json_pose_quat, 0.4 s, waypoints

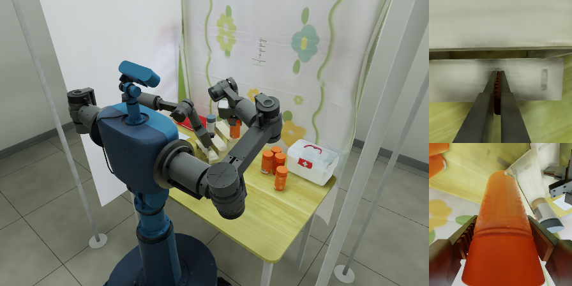R 500 -52 229, 44 22 -87, -47 88 -1, 49. L 444 70 56, 31 -15 -94, -43 -90 0, 0. Camera -492 -752 940, 63 53 -56, 64 -77 0
{"right": {"position": [0.500, -0.052, 0.229], "rotation": [0.248, -0.237, 0.938, 0.057], "gripper": 0.049}, "left": {"position": [0.444, 0.070, 0.056], "rotation": [0.039, 0.960, -0.218, 0.171], "gripper": 0.000}}

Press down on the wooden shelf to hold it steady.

{"right": {"position": [0.522, -0.021, 0.223], "rotation": [0.249, -0.286, 0.923, 0.072], "gripper": 0.038}, "left": {"position": [0.444, 0.069, 0.054], "rotation": [0.039, 0.960, -0.219, 0.172]}}
